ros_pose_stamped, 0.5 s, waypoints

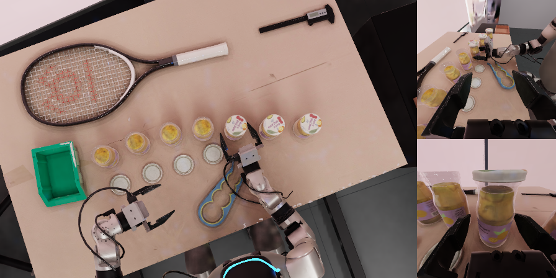R 378 -106 58, 99 8 -8, 8 -100 1, 79. L 254 137 211, 16 -94 -30, -98 -17 1, 69. Camera 250 20 1392, 10 -3 -99, -32 -95 0
right_pose: {position: {x: 0.3782, y: -0.1057, z: 0.0577}, orientation: {x: -0.735, y: -0.035, z: -0.676, w: 0.024}}
right_gripper: {position: 0.0791}
left_pose: {position: {x: 0.2538, y: 0.1366, z: 0.2105}, orientation: {x: 0.620, y: -0.517, z: 0.450, w: 0.382}}
left_gripper: {position: 0.0694}

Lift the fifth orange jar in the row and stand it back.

right_pose: {position: {x: 0.3915, y: -0.1086, z: 0.0536}, orientation: {x: -0.737, y: -0.027, z: -0.675, w: 0.024}}
right_gripper: {position: 0.0444}
left_pose: {position: {x: 0.2537, y: 0.1364, z: 0.2105}, orientation: {x: 0.620, y: -0.517, z: 0.449, w: 0.382}}
left_gripper: {position: 0.0708}
